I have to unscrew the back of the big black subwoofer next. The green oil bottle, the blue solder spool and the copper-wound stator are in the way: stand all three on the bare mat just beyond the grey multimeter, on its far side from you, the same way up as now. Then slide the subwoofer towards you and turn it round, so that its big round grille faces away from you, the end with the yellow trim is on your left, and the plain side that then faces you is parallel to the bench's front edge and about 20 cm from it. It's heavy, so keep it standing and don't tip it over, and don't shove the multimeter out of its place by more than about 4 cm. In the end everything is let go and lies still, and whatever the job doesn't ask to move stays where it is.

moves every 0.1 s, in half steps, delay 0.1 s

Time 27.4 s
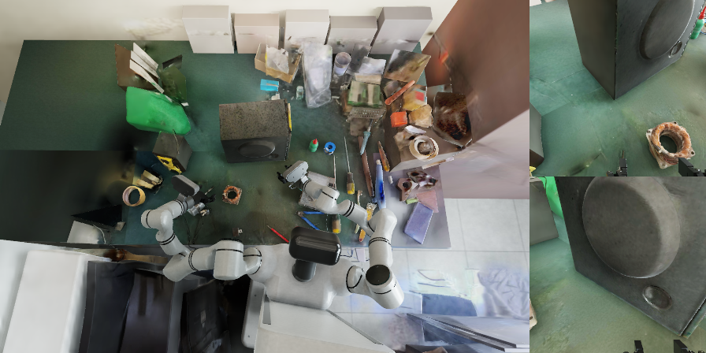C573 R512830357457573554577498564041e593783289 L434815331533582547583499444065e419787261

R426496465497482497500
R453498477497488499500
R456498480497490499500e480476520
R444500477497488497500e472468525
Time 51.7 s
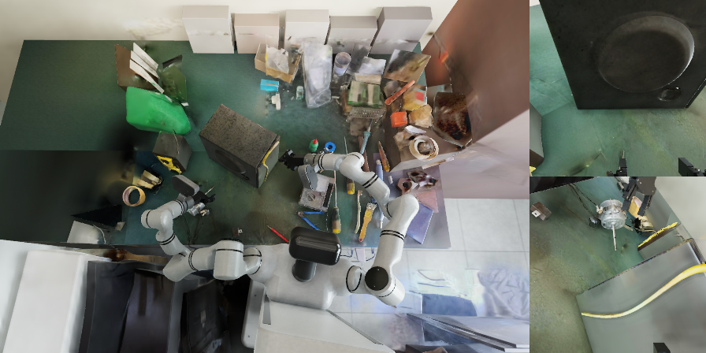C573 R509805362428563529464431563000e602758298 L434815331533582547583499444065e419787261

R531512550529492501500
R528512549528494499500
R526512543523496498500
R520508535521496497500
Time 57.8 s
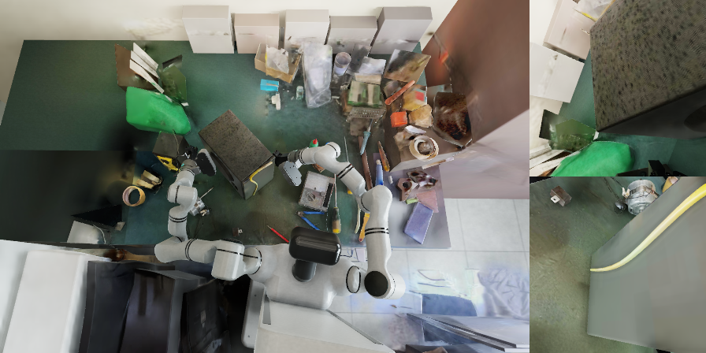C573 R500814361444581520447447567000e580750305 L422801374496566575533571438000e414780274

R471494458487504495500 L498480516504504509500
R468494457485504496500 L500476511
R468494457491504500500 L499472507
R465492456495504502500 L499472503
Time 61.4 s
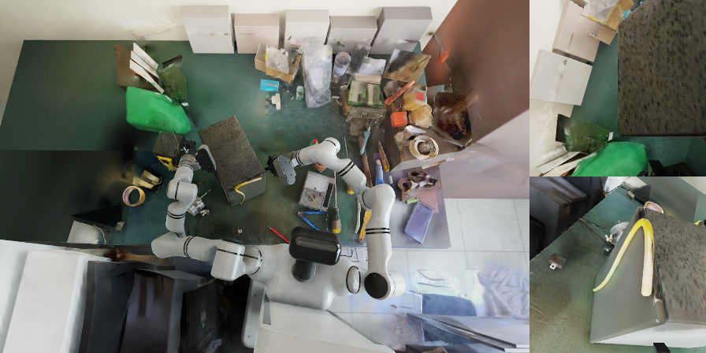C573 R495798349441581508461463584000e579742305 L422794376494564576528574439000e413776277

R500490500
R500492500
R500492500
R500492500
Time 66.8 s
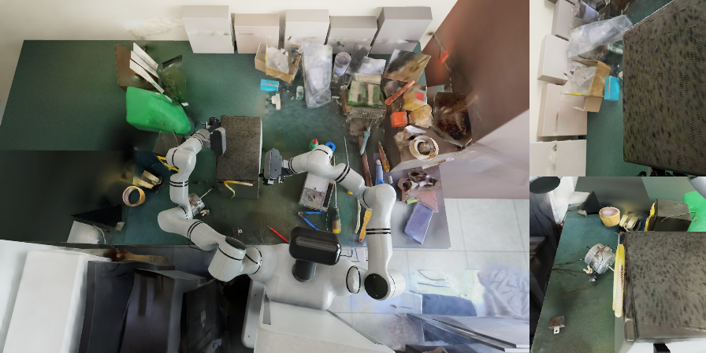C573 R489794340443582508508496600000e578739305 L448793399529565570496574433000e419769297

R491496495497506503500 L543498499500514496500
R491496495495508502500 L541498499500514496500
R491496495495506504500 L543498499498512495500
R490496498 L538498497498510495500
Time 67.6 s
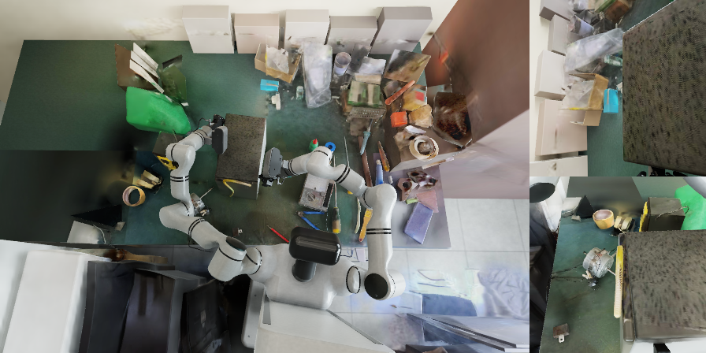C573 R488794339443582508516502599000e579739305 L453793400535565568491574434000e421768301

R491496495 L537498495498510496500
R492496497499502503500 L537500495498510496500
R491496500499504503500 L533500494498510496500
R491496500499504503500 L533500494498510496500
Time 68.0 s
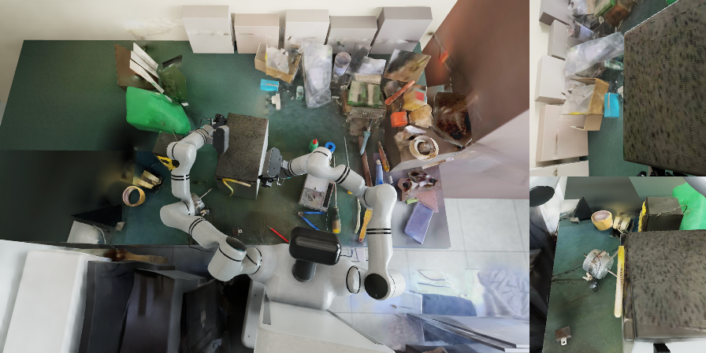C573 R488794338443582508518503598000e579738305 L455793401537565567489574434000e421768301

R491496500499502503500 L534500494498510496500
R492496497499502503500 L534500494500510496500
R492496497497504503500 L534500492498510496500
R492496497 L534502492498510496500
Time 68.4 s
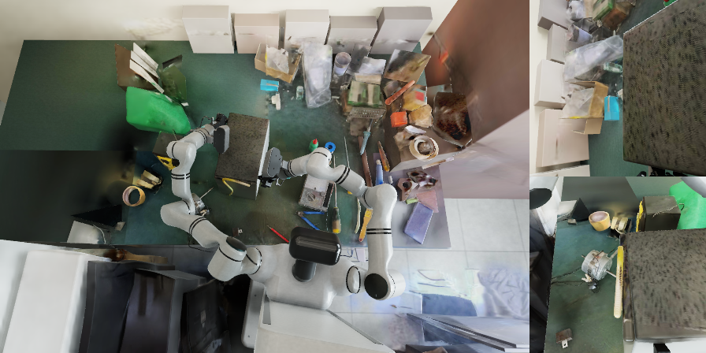C573 R488794338443582508521505598000e579738305 L456793401538565566487575435000e422767302

R491496500499504503500 L533500494498510496500
R491496500 L534500494498510495500
R491496500499502503500 L534500494498510496500
R491494500 L534500492498510496500
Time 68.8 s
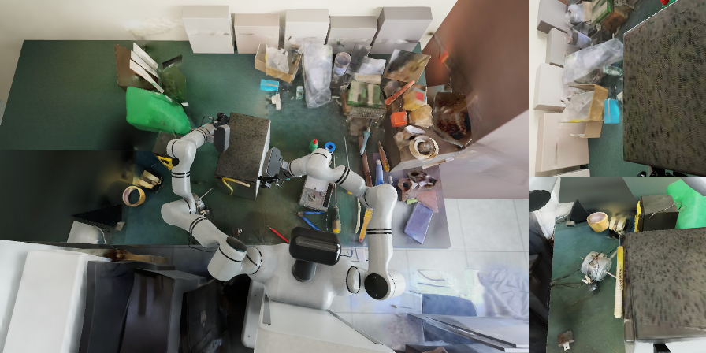C573 R488794337443582508523506597000e579738305 L457793402540565565486574435000e422767303

R491494500499502503500 L534500492498510496500
R494496501 L529502492498508496500
R494496501 L528500490498506496500
R494496501 L528500490498506496500
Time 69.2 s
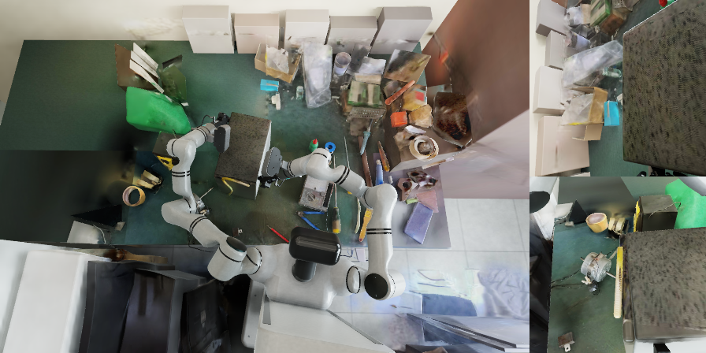C573 R488794337443582508524507597000e579738305 L458793402540565565485574435000e423767304

R494496501 L526502491498506496500
R494496501 L525502491498506496500
R494496501 L525502491498506496500
R494496501 L525502491498506496500
R494496501 L525502491498506496500
R494496501 L525502491498506496500
R494496501 L525502491498506496500
R494496501 L525502491498506496500
R494496501 L525502491498506496500
R494496501 L525502491498506496500
R493496499499502503500 L529502492498510496500
R493496499497506503500 L534502494498512496500
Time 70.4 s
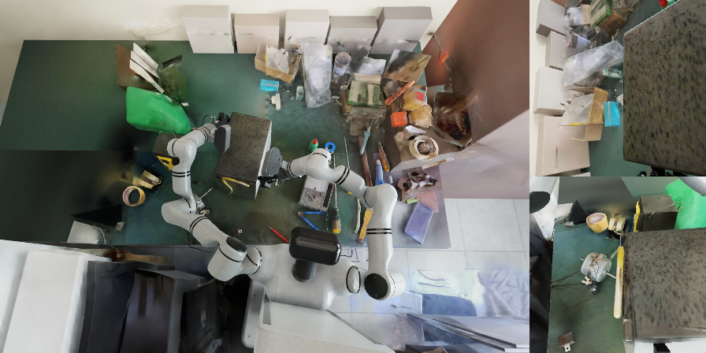C573 R488794337443582508524507597000e579738305 L458793402541565565484575435000e423766304

R492496497495508502500 L541502493498514495500
R491496495495508502500 L545500493498514495500
R489496496493510503500 L549500492498516495500
R489496496493510503500 L551500491498518496500
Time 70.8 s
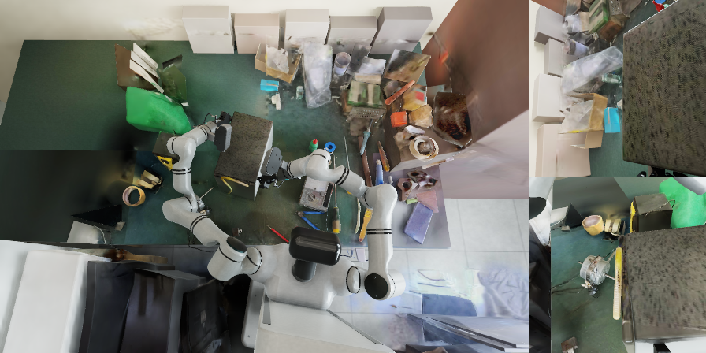C573 R487794336443582508530512595000e579738305 L461793403544564563482575436000e424766305

R491496495493510503500 L551502491498518496500
R490498493493510503500 L552500490497520497500
R491498495493510503500 L548502490497518497500
R490498498495510502500 L551500486498518495500
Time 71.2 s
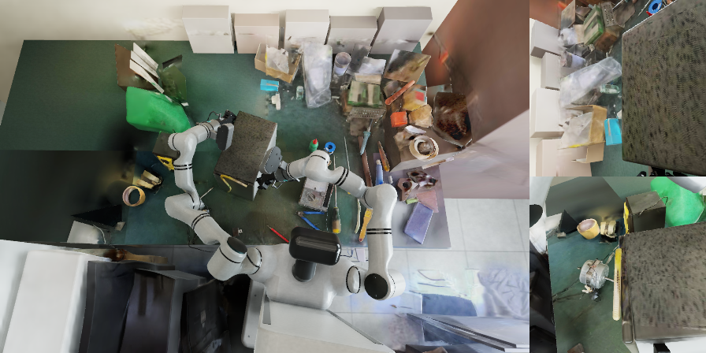C573 R486794335442581508537517591000e579738305 L466793403549565559476575438000e426764308

R490498498495512502500 L549502487498518495500
R490496498495512502500 L546502486497518497500
R490496498493510505500 L550500485497518497500
R491496500493510505500 L550500485497518497500
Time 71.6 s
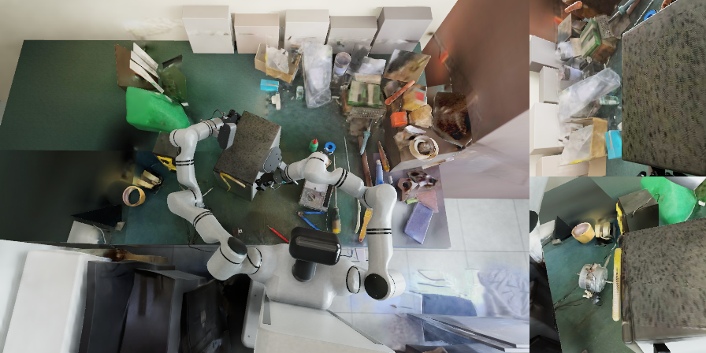C573 R485794334442581508544523587000e579738305 L470793404553564555471575440000e429762311

R491496500493512505500 L547502484497518497500
R493498499495512504500 L546502484497518497500
R494498501496512506500 L545502483497518497500
R495498502496512506500 L545502483497518497500
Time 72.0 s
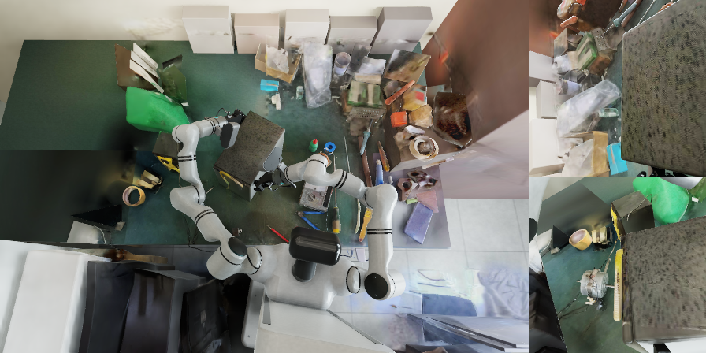C573 R484794332441580508550528582000e579738305 L475793403558564550467575443000e431760314

R495498502493512505500 L548502479497520497500
R495498502495512504500 L546502480497518497500
R495498502495512504500 L545500478497518497500
R495498502495512504500 L543502479497518497500
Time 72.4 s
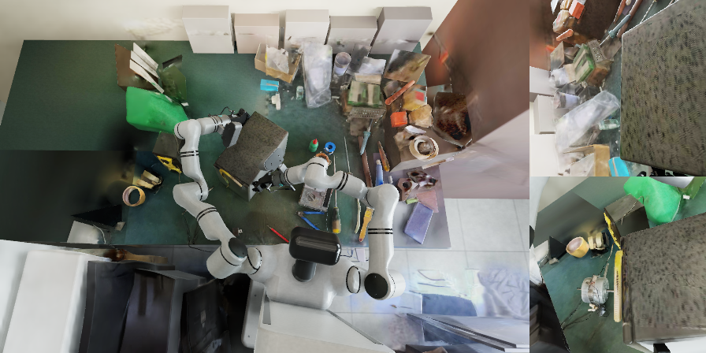C573 R482793331439579509555534576000e581738305 L480793403562564545462575446000e434758316

R493498505493512505500 L544502476497518497500
R493498505496510506500 L542502477497516499500
R493498505496512506500 L542502477497516499500
R493498505495512504500 L543502474497516499500
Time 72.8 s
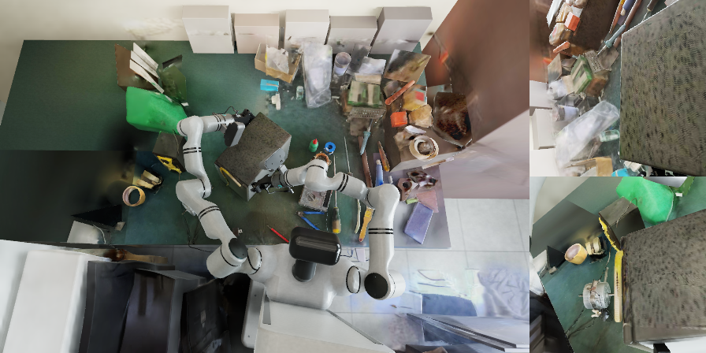C573 R481793330437577510560539570000e582739305 L485793402564564541458575449000e437756318

R496498506495512504500 L542502475498514501500
R495498504495512504500 L541502473498516501500
R495498504495510504500 L539504474498516501500
R496498506495510504500 L537504475498514501500
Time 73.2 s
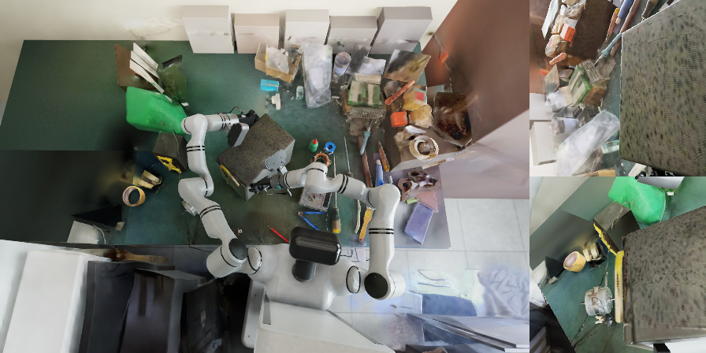C573 R480793330436576511564544563000e582739305 L489792400566565538454575453000e439755319

R494500507496512506500 L538504472498514501500
R494500507496512506500 L540504472498516501500
R496498506495512504500 L537506471497516499500
R497498508495512504500 L537506471497516499500
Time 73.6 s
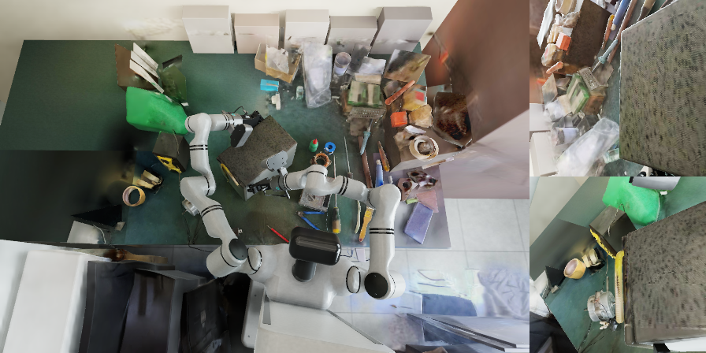C573 R479793329434574512566550556000e583740305 L493792399567565535450575457000e441755320

R495498509495510504500e500512500 L538506468497516499500
R495498509495510504500e501514502 L536504469496516502500
R494500507495510504500 L536504467496516502500
R495500509498510505500 L538504466497516499500
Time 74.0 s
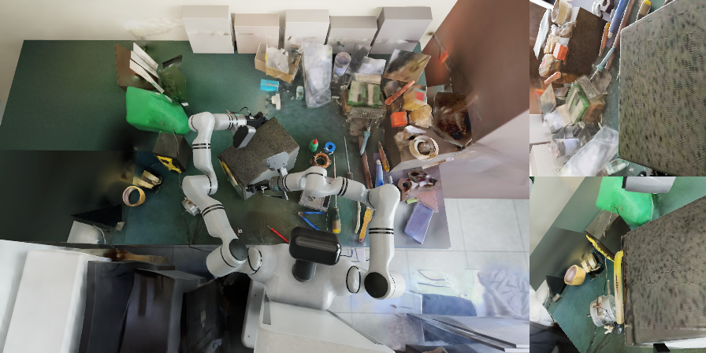C573 R477793328433573513569554548000e583741305 L497792397568566532447575460000e442754321

R495498509496510506500 L537506464497516499500
R495500509495510504500 L533506466498516501500
R495500509495512504500 L534506463498518501500
R495500509498512505500 L534506463497518499500
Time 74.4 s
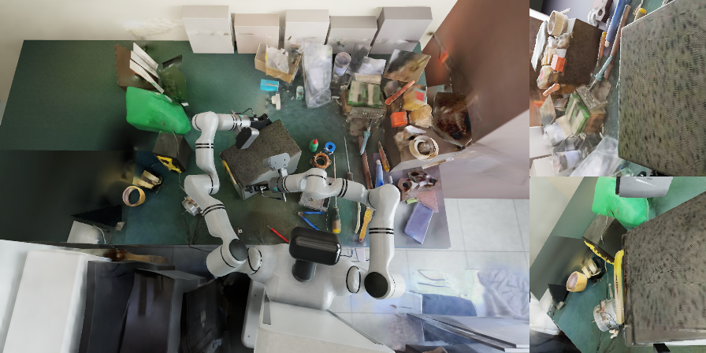C573 R476793328431572514570559541000e583742305 L502792395570566529444575465000e444755321

R495498509498510505500 L532506464496516500500
R498500510498510505500 L530506465496516502500
R496500511496510506500 L530506463496516502500
R496500511498510505500 L530506463496516500500
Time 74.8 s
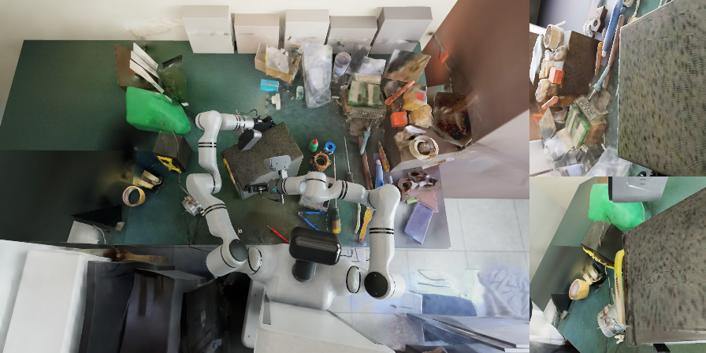C573 R475793328430569516570563534000e584743305 L506792392571566525441575470000e446754322

R496500511498512505500 L530506463497518499500
R496500511498510505500 L531506460496518500500
R498500510498510505500 L530506459496516502500
R498500510498510505500 L528506459496516502500
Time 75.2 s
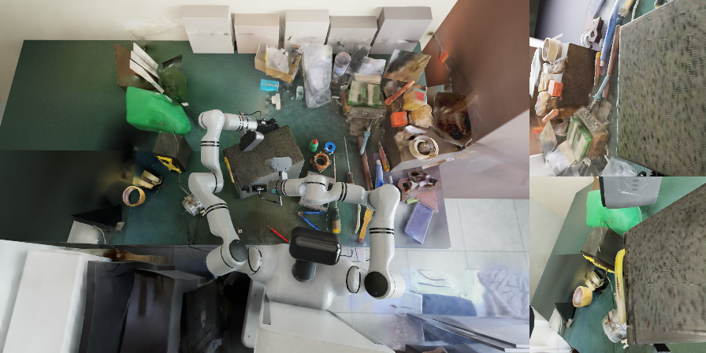C573 R473792328428567518569567527000e584744305 L509792389572566520439575475000e447754323

R496500511498510505500 L526508460496516500500
R496502511498510505500 L521508464496514500500
R497500512498510505500 L525508458496516500500
R497500512498510505500 L526508456496518500500
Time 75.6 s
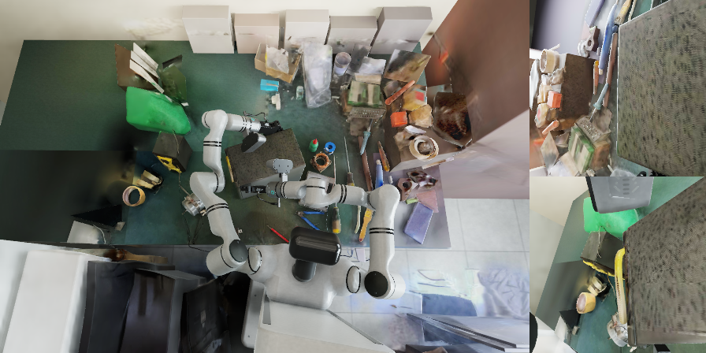C573 R472792327426565520568571520000e584745305 L513791386573566517437575480000e448754323

R497500514500510504500 L521508458496518502500
R497500514500510504500 L519508459495516502500
R497500514498510505500 L521508454494516501500
R497500514498510505500 L519508454494516501500
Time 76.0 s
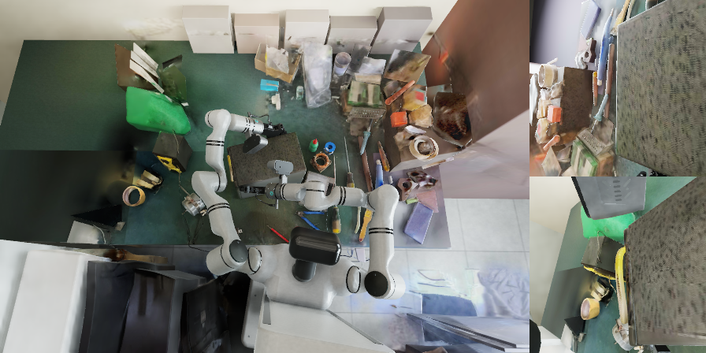C573 R470792327425563522566574513000e584746305 L516791383574566512435575486000e450754324

R498500516500510504500 L516510458496516500500
R498500516500508504500 L517510455495518502500
R498500516500508504500 L517510453495518502500
R499500518500510504500 L518508451494518501500
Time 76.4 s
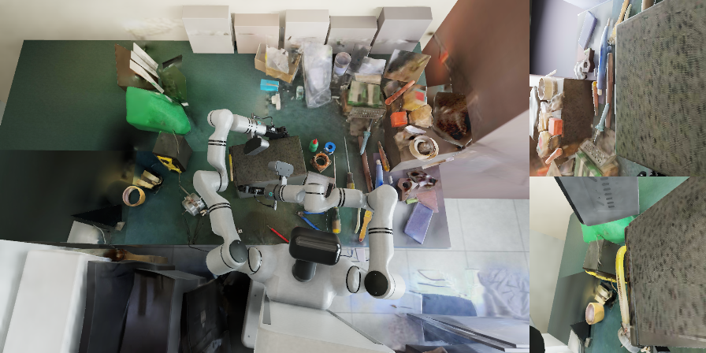C573 R469792327424561523563577507000e584748305 L519791379575566507434575492000e451754324

R501500517500510504500 L515508454494516501500
R501500517501510506500 L516508452494516501500
R502502519502510504500 L512510453495516502500
R502502519502508504500 L509510457495516502500
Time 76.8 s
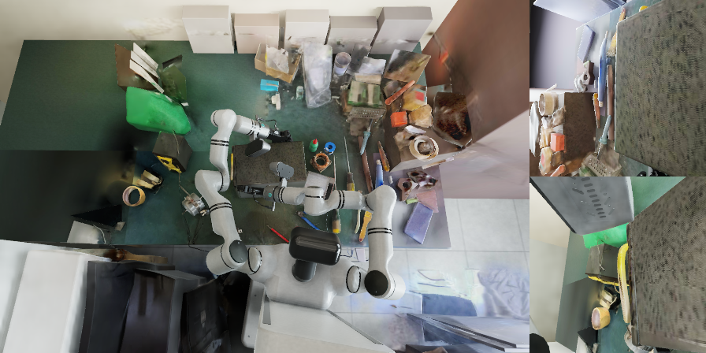C573 R468792327422558526560580502000e584750304 L521791375575566503434575497000e452754324

R502502519501508502500 L506510460495514502500
R504502518501508502500 L506510460493512503500
R507498512 L502508471493510503500
R510496509 L500506480492508501500
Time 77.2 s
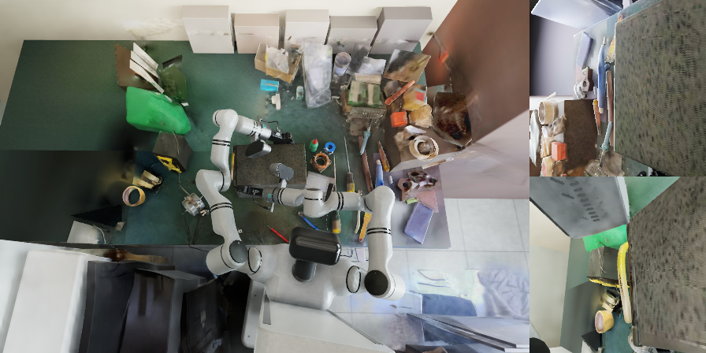C573 R467792327422556527558581499000e584752304 L523791373575566500434575500000e453754324

R511496506 L500504485492508501500
R513490501 L500494489495506502500
R518484496 L500486496
R519478494 L502478499
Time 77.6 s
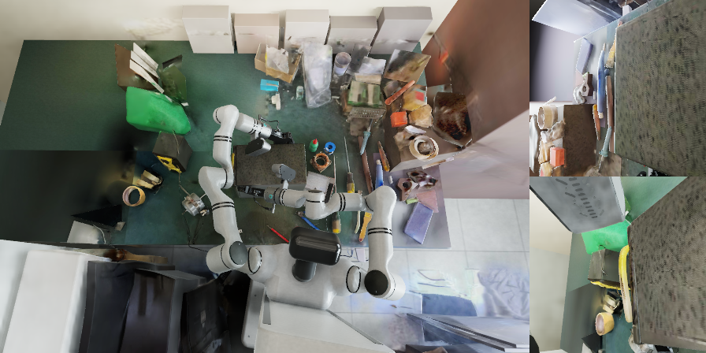C573 R468790326422556529558581499000e585751304 L523790372575566496433575500000e457749325

R519480494 L502476504
R513488499e506502499 L500484504
R505498502e502508499 L499494503
R503506501
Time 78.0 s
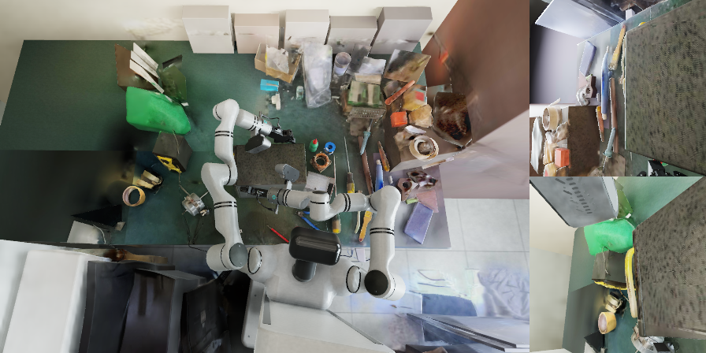C573 R471786325422556529558581500000e587750304 L523786373575566494434575500000e460742326

R503504503 L497504499
R503504503
R503504503
R502502504
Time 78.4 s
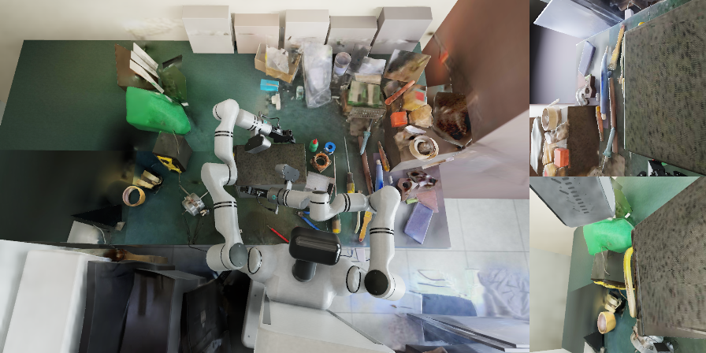C573 R471786325422556529558581499000e587750304 L523787373574567495433574500000e460742326

hold
hold
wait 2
R507492497500500500540 L499490503502500499540
R513482494500500500540 L497482503506500499540
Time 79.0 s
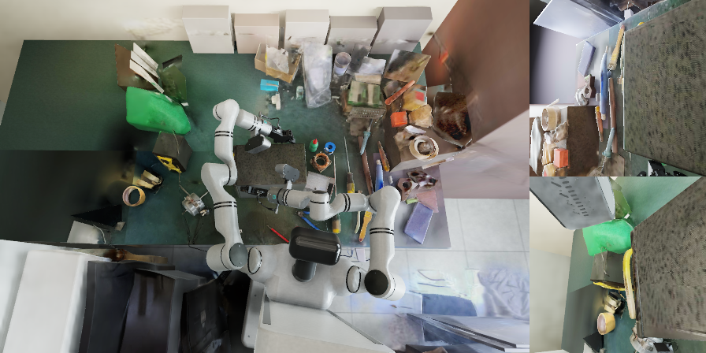C573 R471786325423556529559581499004e587750304 L523787373574567494433574500004e459743326

R512480497500500500540 L497482503506500499540e484512498
R513480499500500500537 L496484502505500498536
R515476495500500500524 L497480503505500498523
R515472495502500499513 L497476503507500497512
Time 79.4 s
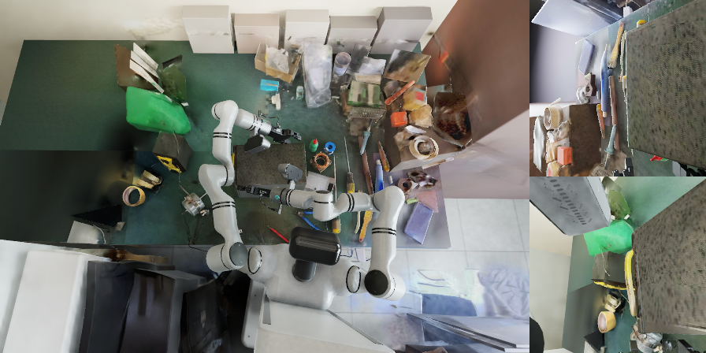C573 R474783324423556529559581499057e589748304 L522784373574567497433574503057e457744326

R515472495 L497474503507500497500
R515472495 L495476504505500498500
R516474497 L495476504505500498500
R515474495 L497472503507500497500
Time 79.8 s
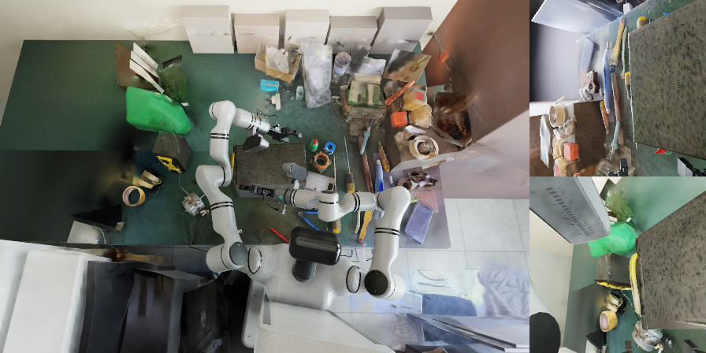C573 R477778323423557529559581499063e591744304 L521780374575566500434575506063e455744325

R517474495 L497474503508500499500
R514480496e510498498 L497482503
R506490499e504504498 L499490503
L501494502
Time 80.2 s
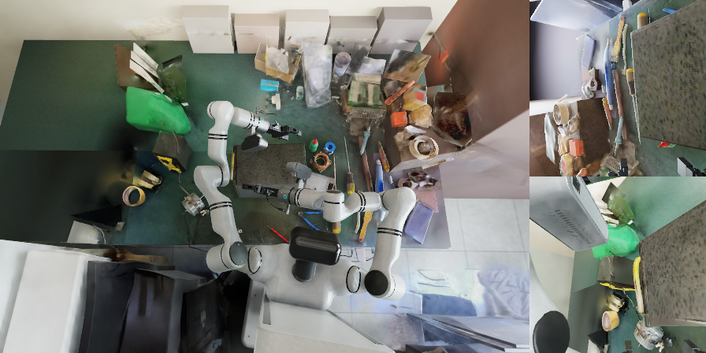C573 R480774323423557530559581500063e593742303 L521776374575566502434575509063e454744325

L501496502
L500496500
hold
hold
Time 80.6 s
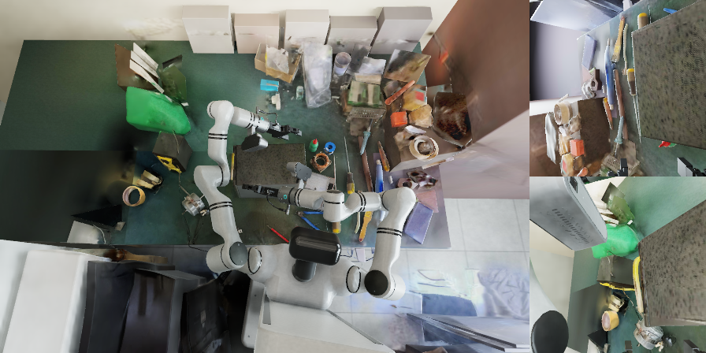C573 R480774323423557530559581500063e593743303 L521776374575566502434575509063e454743325

hold
hold
hold
hold
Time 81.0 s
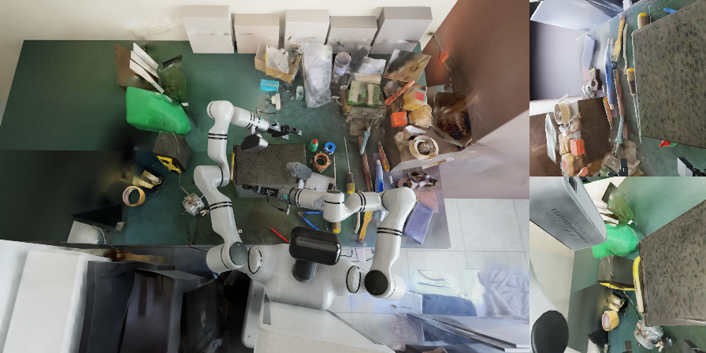C573 R480774323423557529559581500063e593743303 L521775374575566502435575509063e454743325

hold
hold
hold
hold
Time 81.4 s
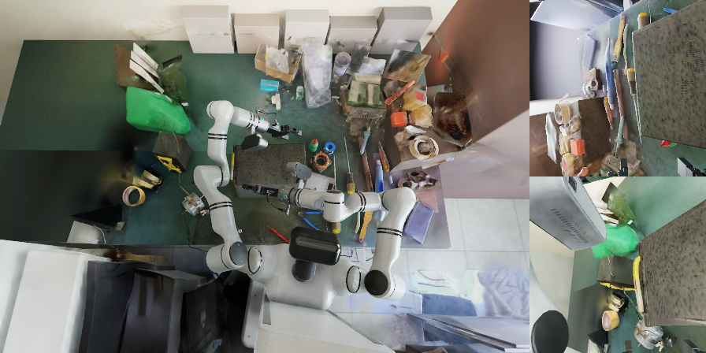C573 R480774323423557529559581500063e593743303 L521775374576565502435575509063e454743325

hold
hold
hold
hold
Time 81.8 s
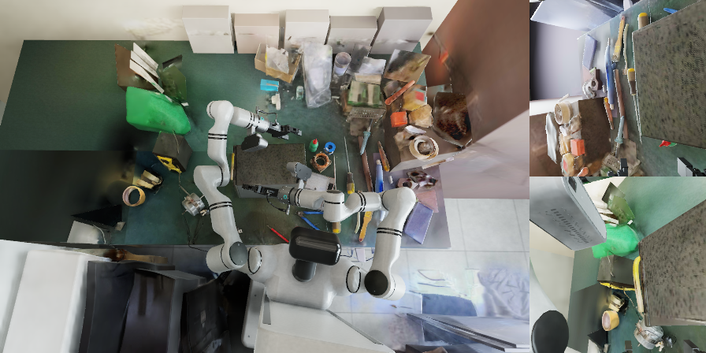C573 R480774323423557529559581500063e593743303 L521775374576565502435575509063e454743325

done
